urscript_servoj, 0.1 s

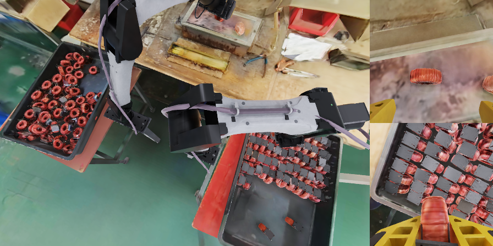R joints -61 77 67 -62 -2 1, 144 -417 155, 17 -24 -95, -88 -47 -4, 19. L joints -23 120 112 -37 -4 -10, 531 -44 199, 68 -21 -70, -23 -97 6, 75. Camera -77 -168 654, 23 12 -96, 41 -91 -1
servoj([-1.0684, 1.3497, 1.1635, -1.0831, -0.0289, 0.0254]) # right
rq_move(203) # right
servoj([-0.4052, 2.0929, 1.9478, -0.6395, -0.0705, -0.1677]) # left
rq_move(51) # left

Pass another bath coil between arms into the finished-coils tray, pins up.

servoj([-1.3104, 1.5802, 1.4175, -1.1790, 0.0050, 0.0095]) # right
rq_move(255) # right
servoj([-0.4007, 2.1618, 1.9442, -0.6225, -0.1379, -0.1351]) # left
rq_move(49) # left
